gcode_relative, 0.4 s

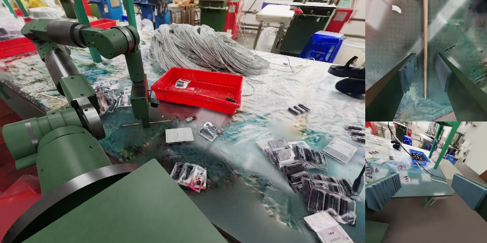R 263 -473 322, 93 -2 -37, 10 -95 29, 86. L 302 462 12, 0 0 -100, -52 -86 0, 32. Base. Head 49 41. Camera 118 43 399, 49 57 -66, 76 -65 0

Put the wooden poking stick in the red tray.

T2 G91 G1 X0.0 Y0.0 Z0.0 A0.0 B0.0 C0.0 S0.0
